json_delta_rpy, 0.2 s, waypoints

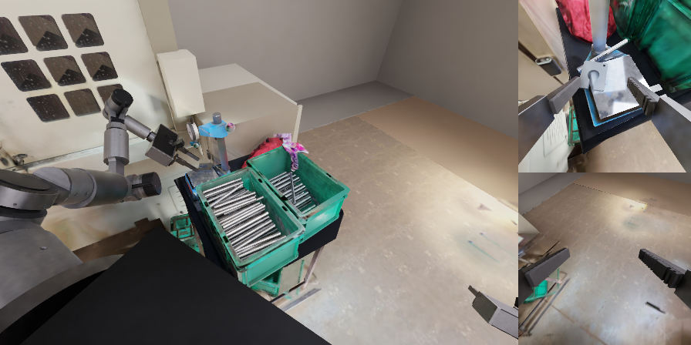R 665 -388 -30, 76 2 -65, 0 -100 -4, 92. L 555 596 93, 43 -54 -72, -75 -66 5, 63. Base. Head 33 42. Camera 132 30 644, 62 40 -67, 54 -84 0

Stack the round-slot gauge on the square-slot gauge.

{"right": {"position": {"x": -0.1, "y": 0.2, "z": -0.3}, "rotation": {"roll": 0.0, "pitch": 0.1, "yaw": -0.1}}, "left": {"rotation": {"roll": -0.1, "pitch": 0.0, "yaw": 0.0}}, "base": {"forward": 5.8, "left": 8.1, "turn_left": 0.0}, "head": {"pan": -0.1, "tilt": 0.0}}
